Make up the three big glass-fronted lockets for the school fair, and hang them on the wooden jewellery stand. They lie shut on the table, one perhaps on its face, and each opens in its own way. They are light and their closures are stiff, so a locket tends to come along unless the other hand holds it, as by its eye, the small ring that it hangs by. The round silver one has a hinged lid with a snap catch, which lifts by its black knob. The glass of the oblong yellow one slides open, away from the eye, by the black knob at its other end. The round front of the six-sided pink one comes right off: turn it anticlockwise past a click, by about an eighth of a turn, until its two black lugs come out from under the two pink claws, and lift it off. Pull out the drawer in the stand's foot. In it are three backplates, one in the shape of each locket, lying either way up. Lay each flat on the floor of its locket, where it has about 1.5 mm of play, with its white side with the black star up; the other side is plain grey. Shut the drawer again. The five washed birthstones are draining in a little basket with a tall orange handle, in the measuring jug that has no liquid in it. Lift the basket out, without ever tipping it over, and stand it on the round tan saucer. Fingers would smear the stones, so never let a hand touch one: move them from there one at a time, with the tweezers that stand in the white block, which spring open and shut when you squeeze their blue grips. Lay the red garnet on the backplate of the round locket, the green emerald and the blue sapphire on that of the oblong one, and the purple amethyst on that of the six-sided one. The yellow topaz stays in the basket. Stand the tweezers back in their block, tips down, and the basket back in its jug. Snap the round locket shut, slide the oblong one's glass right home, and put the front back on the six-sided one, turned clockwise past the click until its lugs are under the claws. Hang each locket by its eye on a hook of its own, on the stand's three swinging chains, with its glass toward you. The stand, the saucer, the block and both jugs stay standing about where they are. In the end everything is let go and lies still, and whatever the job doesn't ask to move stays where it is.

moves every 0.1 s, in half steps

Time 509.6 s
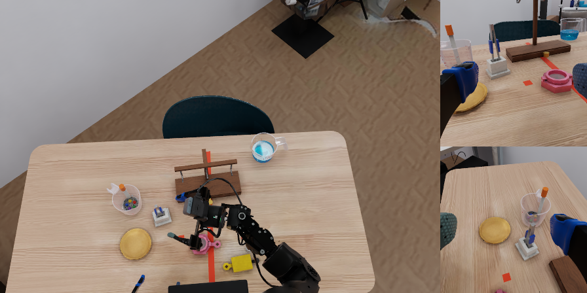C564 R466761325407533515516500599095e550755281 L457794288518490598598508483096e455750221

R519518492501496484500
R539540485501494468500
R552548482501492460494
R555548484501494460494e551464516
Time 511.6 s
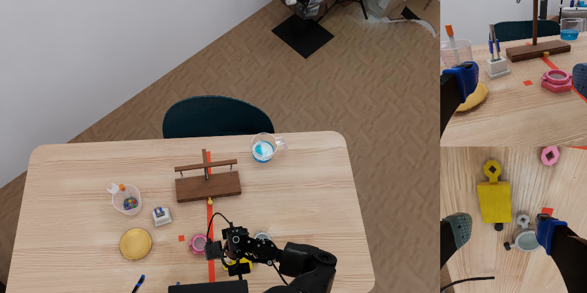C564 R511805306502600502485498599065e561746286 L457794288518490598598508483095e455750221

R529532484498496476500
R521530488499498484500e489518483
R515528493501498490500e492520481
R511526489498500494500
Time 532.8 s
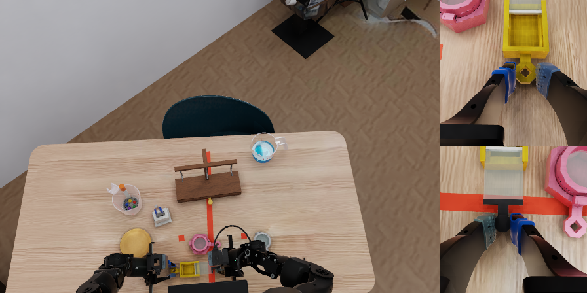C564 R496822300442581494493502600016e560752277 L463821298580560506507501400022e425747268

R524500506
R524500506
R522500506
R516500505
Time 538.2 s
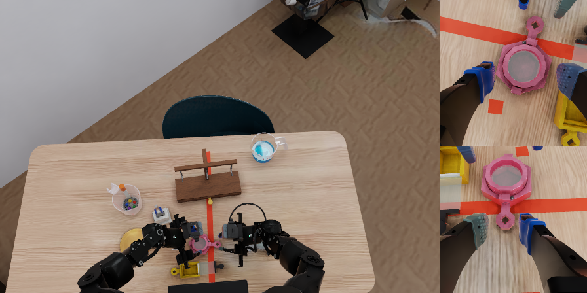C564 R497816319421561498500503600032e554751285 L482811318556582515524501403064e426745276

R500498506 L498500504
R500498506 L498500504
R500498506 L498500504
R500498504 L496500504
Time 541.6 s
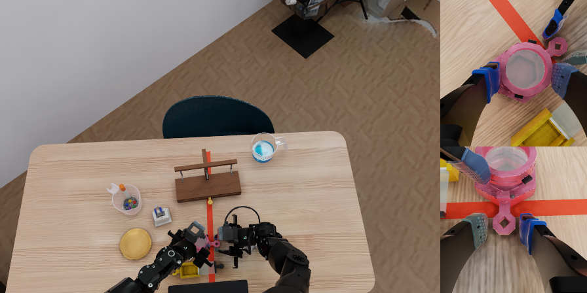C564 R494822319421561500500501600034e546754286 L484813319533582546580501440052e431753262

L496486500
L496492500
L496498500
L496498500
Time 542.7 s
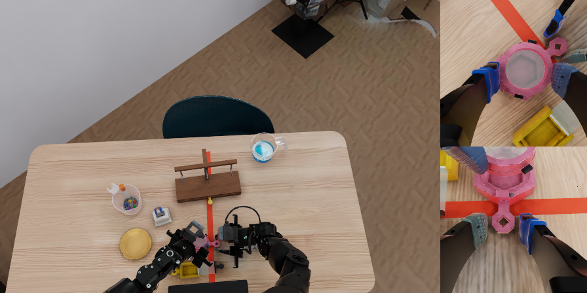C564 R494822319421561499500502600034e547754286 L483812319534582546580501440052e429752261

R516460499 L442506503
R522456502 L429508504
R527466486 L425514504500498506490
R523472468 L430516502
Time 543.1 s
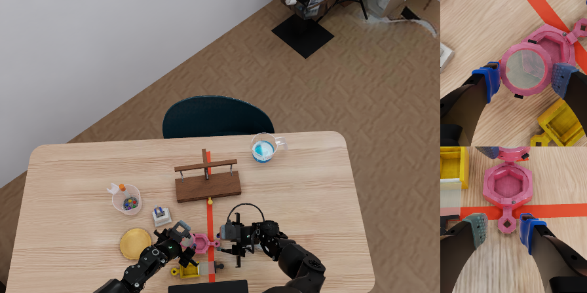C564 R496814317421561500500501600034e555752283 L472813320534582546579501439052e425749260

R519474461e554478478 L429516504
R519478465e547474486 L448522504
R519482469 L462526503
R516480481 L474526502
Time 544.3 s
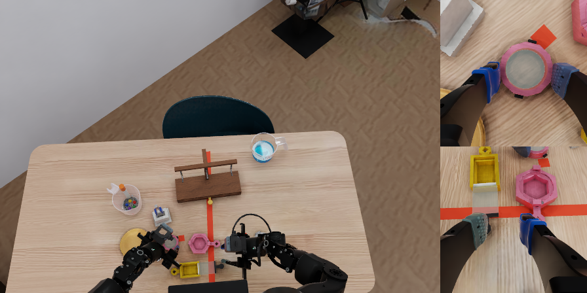C564 R499808308421561499500502600034e566747277 L459822320532583546581502441052e424748260

L504504502500502500514
L502502500498502502514
L502502500498502502513
L504500502
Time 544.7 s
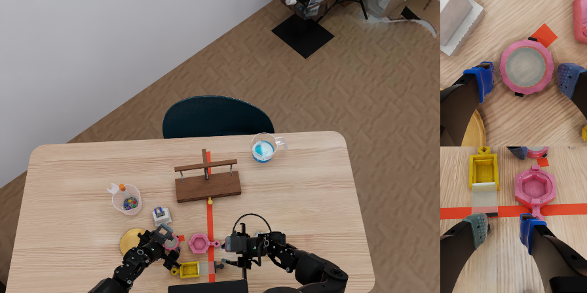C564 R500808308421561499500502600034e567747277 L459823320532583545580502441065e425748261

L504500504
L504500502
hold
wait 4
R495500518496516500500 L495472494
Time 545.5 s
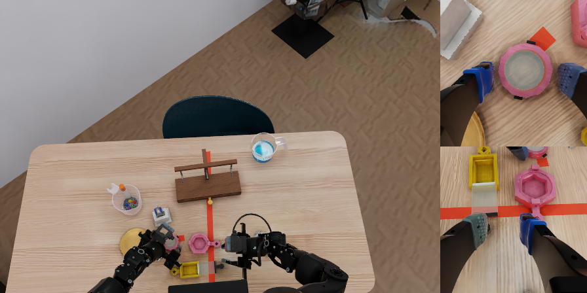C564 R500808309421561501503502600034e566747277 L460822320532584545580502440065e424748261

R489502535494532500500 L489444487
R488500525496524502500 L487452491
R484500521494522502500 L485468491
R483502533492532499500 L491470491
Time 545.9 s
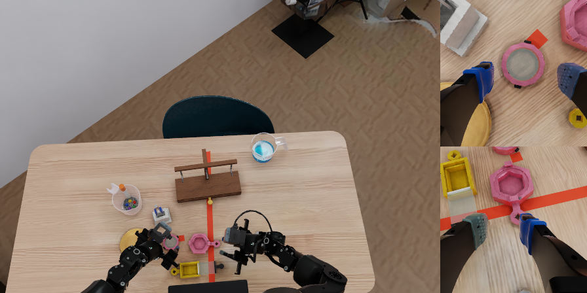C564 R499809316424563515523506597034e565749276 L459814319532583545579502439065e420744259

R480500543494538502500e488508503 L496476498
R479500538492538501500e486510505 L494490498
R481502539492536499500 L496500496
R478494546494538502500 L496500498
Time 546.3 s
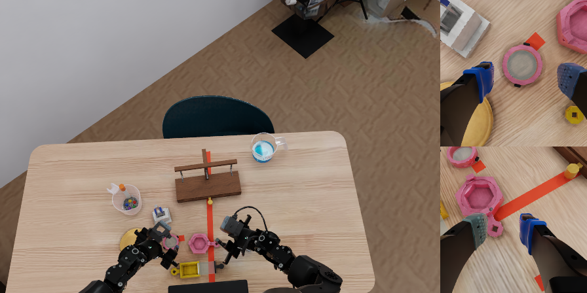C564 R498809325431565532550510586034e563751276 L459812319532583545579502439065e419743258

R480498545492538501500 L496500498
R481502541492538501500
R481502541492540501500
R481504541492540501500
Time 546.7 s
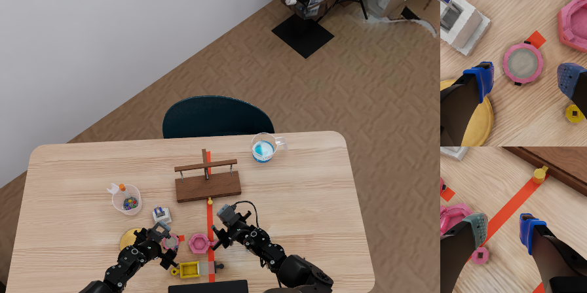C564 R496809334442567545570513570034e558754276 L458812319532583545580502440065e419743258

R478502542492538501500
R476500542492538501500
R476498544492538501500
R476494550494540502500
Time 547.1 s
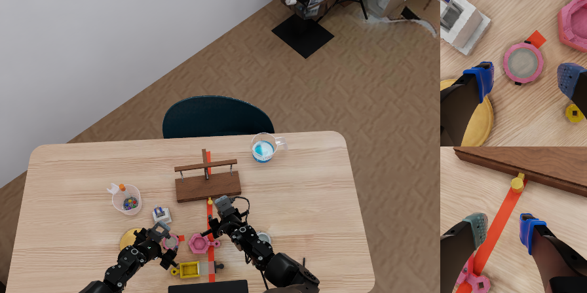C564 R495811343460572556589515544034e549757278 L458812319532583545580502440065e419743258

R476494550494538502500
R474494544496534504500
R477492532498522504500
R482500525498514502500
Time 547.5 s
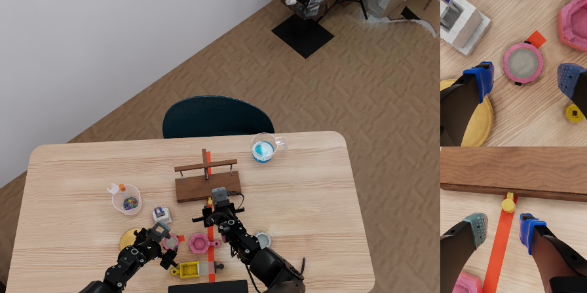C564 R492811350471574561596517524034e540758281 L458812319532583545580502440065e419743258

R486506521500510502500
R488508519500510500500
R489506517500508500500
R489504517500506502500
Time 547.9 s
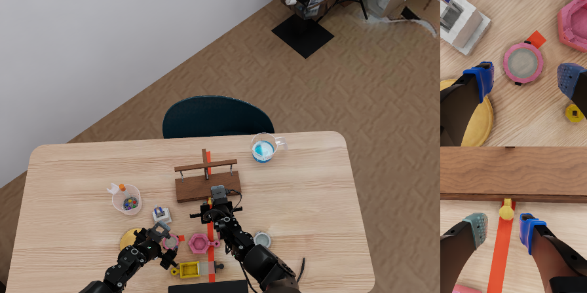C564 R492814352476575561597517518034e536758282 L458812319532583545580502440065e419743258

R491504517500506502500
R491504515500506502500
R489500513
R489496509
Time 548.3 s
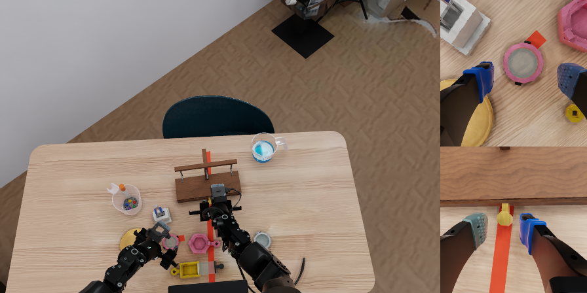C564 R491815354478576562598517514034e533758284 L458812319532583545580502440065e419743258

R491494507
R494494505
R494496503
R496496504
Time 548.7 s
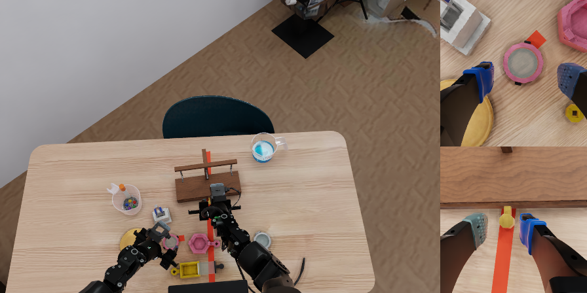C564 R491815355478575562597517514034e532757284 L458812319532583545580502440065e419743258

R496498502
hold
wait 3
R502516502500502500500
R504532502
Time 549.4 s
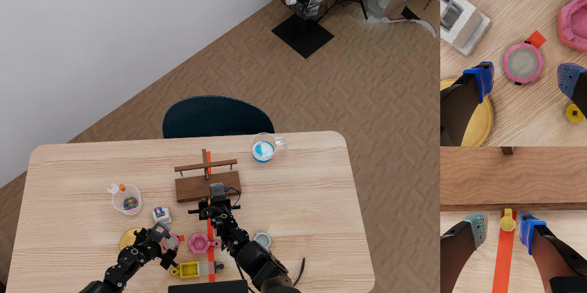C564 R491817355477575563597518514034e530757285 L458812319532583545580502440065e419743258

R502538502
R496532506
R494514505500502500467
R494502503500502500467
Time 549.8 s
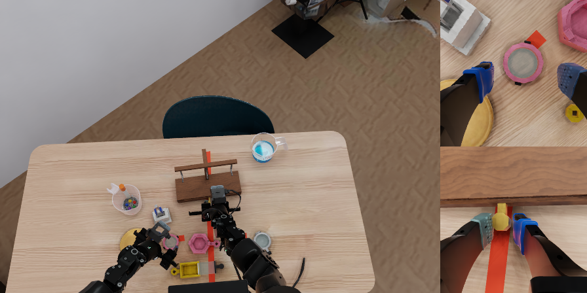C564 R491822356478575562597518514021e525755287 L458812319532583545580502440065e419743258

R500498504500502498480
R502496504500500498483
R502496504500500500483
R504498504502500500483
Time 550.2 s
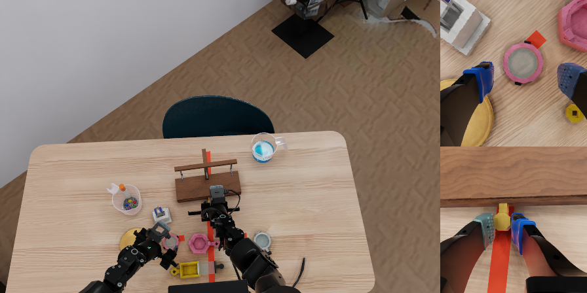C564 R490822356478575562598517513018e526756286 L458812319532583545580502440065e419743258

R504498480
R508498456
R511500441
R509502437
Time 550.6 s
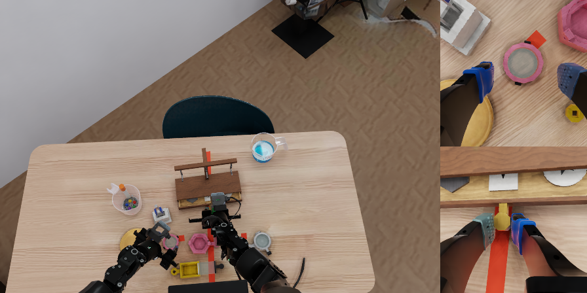C564 R491822348479576562598517513018e531759280 L458812319532583545580502440065e419743258

R509502437
R509502437
R505502458500498500517
R502502480500498500517
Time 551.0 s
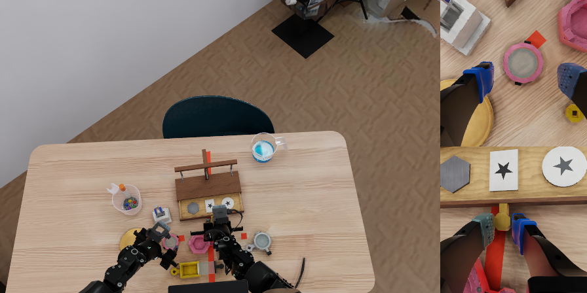C564 R493822339478575562598518513019e537761273 L458812319532583545580502440065e419743258

R500500494500500500515
R502504494
R502504494
R503506492
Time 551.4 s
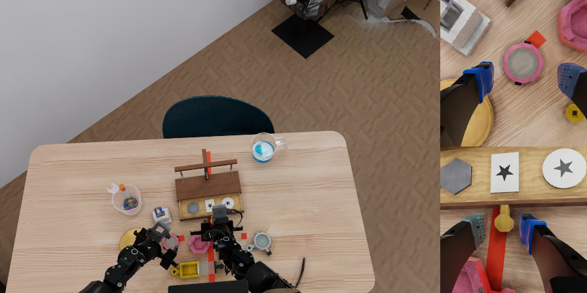C564 R492821340478575563598518513034e537761273 L458812319532583545580502440065e419743258

R502504494
R500480504
R497454514
R496440520
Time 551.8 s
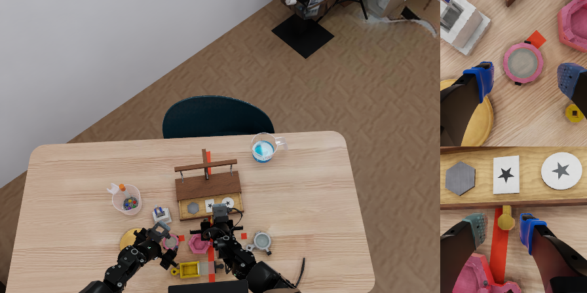C564 R492817340479576561598518512034e539761273 L458812319532583545580502440065e419743258

R498438522
R501458518
R501480512
R502496504
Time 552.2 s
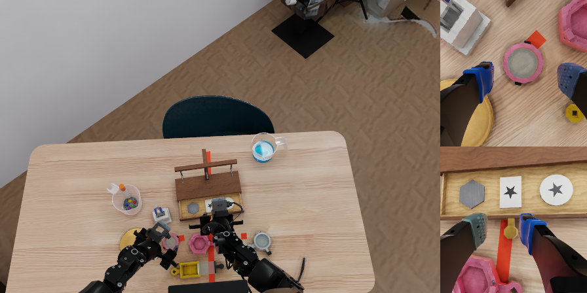C564 R492811342478575562598518513034e541761274 L458812319532583545580502440065e419743258

hold
hold
R500498504
R500498504
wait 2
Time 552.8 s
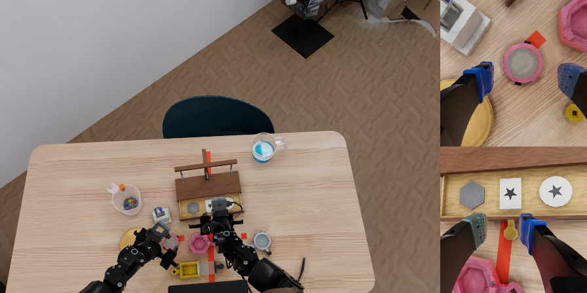C564 R492811342478575562598518513034e541760274 L458812319532583545580502440065e419743258

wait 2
R524500482494494500500 L530498498504506496495
R549500466490488499500 L560498497507512493495
R570504456486486497500 L583498493507516489500
R559510463488490495500 L565498495505512490500
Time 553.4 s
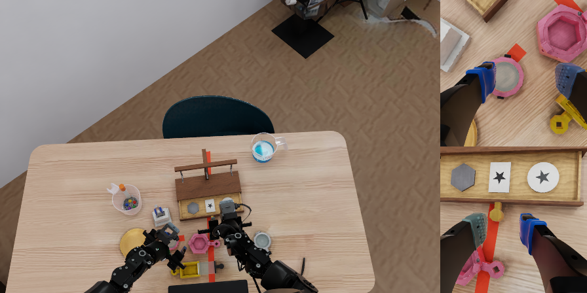C564 R500810337474579556596518519034e550758272 L467812318538581545576501435061e421745258

R559506467490490497500 L560496497505512492493
R561504461486488499500e551482468 L567498495507514493493
R576504456484488497500e557476465 L583496497509518491500
R557504467490492497500 L560494501507512493500
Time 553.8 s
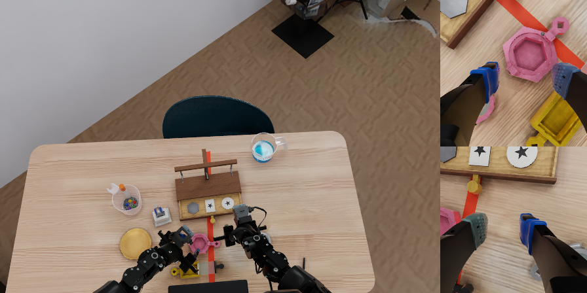C564 R510810331470583548595519526034e560755268 L479812317546577544570500428054e425748260

R555506464490492497500 L556496501507512493494
R560504457486488497500 L562498499507514493494
R574504454484486495500 L577500496507516493500
R557504467490490495500 L558498501505512492500
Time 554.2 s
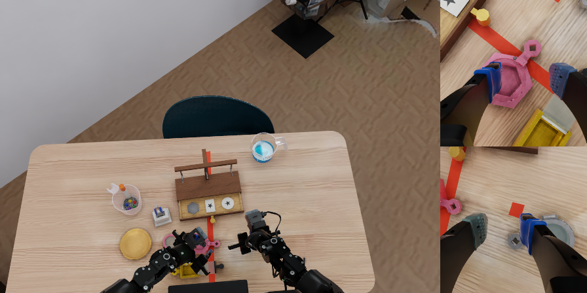C564 R520810324468586539592520532034e568749264 L490812316553574543564499423049e429752261

R557504467490492497495 L556496501507512493494
R560502459486488499495 L562498501507512493494
R574502454486486497500 L579498496507516491500
R557502469490490495500 L558496501506512495500
